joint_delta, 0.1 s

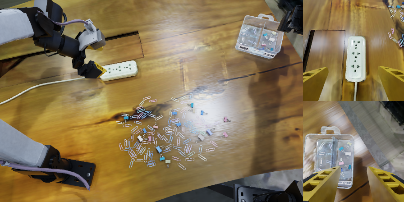R joints -6 127 107 -42 3 6, 541 -376 98, 47 -10 -88, -23 -97 -1, 49. L joints 8 104 69 -44 38 72, 370 258 87, 23 -59 -78, -93 -37 1, 94. Camera 48 -1 563, 36 12 -92, 15 -99 -7

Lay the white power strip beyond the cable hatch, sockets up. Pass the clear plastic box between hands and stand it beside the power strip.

R506514500512511512501 L490521495522528513500
